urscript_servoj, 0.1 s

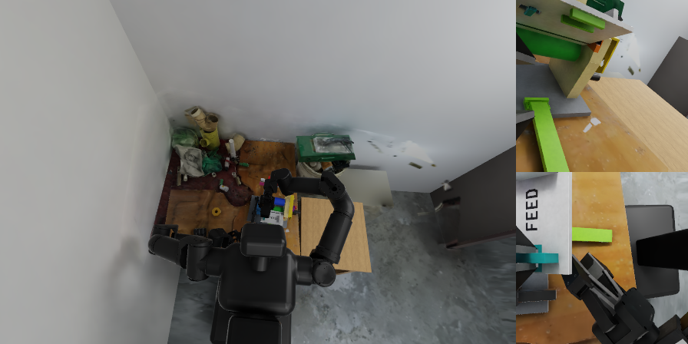R joints 76 -158 -58 -101 -17 -18 63, 306 -14 198, -32 4 -95, 8 100 1, 9. L joints -31 60 -98 -132 -26 27 14, 240 2 115, 52 -76 -38, -59 0 -81, 43. Camera -85 14 1424, 47 2 -88, 9 -100 2
servoj([1.3295, -2.7565, -1.0120, -1.7578, -0.2888, -0.3140, 1.0963]) # right
rq_move(234) # right
servoj([-0.5478, 1.0464, -1.7174, -2.3064, -0.4453, 0.4699, 0.2499]) # left
rq_move(151) # left

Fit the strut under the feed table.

servoj([1.3303, -2.7556, -1.0129, -1.7578, -0.2886, -0.3139, 1.0966]) # right
rq_move(255) # right
servoj([-0.5559, 1.0328, -1.7368, -2.2975, -0.5146, 0.4958, 0.2256]) # left
rq_move(150) # left
